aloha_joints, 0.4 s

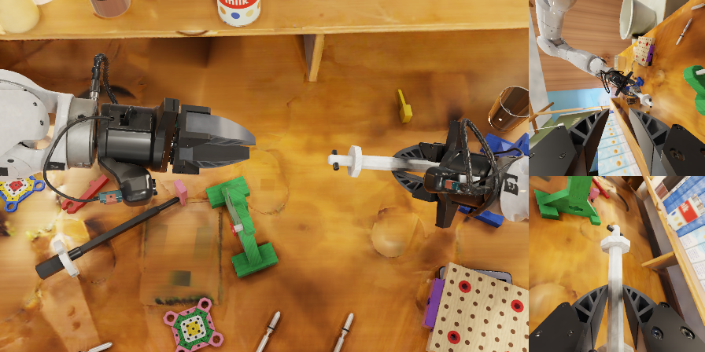R joints 49 -38 -93 -120 42 -11 -9, 410 -190 116, 52 55 -66, 82 -11 56, 20. L joints 131 48 -98 -109 24 -36 52, 361 56 286, 1 -97 -26, 1 26 -97, 40. Camera 94 39 784, 42 -1 -91, -4 -100 0
[2.282, 0.845, -1.713, -1.903, 0.420, -0.628, 0.901, 0.45, 0.848, -0.669, -1.619, -2.101, 0.741, -0.188, -0.164, 0.22]

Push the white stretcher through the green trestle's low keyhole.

[2.282, 0.845, -1.713, -1.903, 0.420, -0.628, 0.901, 0.46, 0.814, -0.662, -1.628, -2.095, 0.656, -0.169, -0.237, 0.00]
